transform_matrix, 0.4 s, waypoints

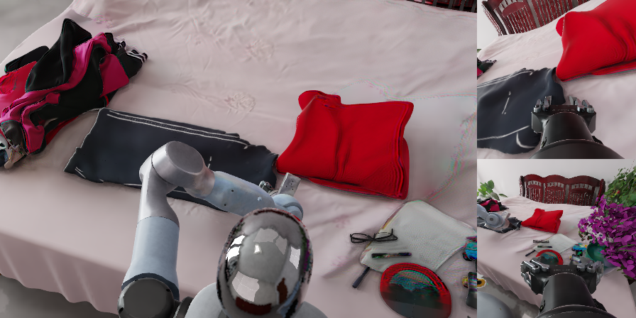R 300 -446 272, 77 31 -55, 39 -92 2, 103. L 656 140 20, 70 28 -66, 4 -94 -34, 51. Camera -381 -92 1490, 59 19 -78, 31 -95 0
right matrix: 0.505 0.387 0.772 0.300 0.228 -0.922 0.313 -0.446 0.833 0.018 -0.554 0.272; gripper: 0.103
left matrix: 0.715 0.045 0.698 0.656 -0.211 -0.938 0.276 0.140 0.667 -0.345 -0.661 0.020; gripper: 0.051

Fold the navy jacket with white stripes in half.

left matrix: 0.716 0.041 0.697 0.659 -0.214 -0.938 0.274 0.141 0.665 -0.345 -0.662 0.017; gripper: 0.050
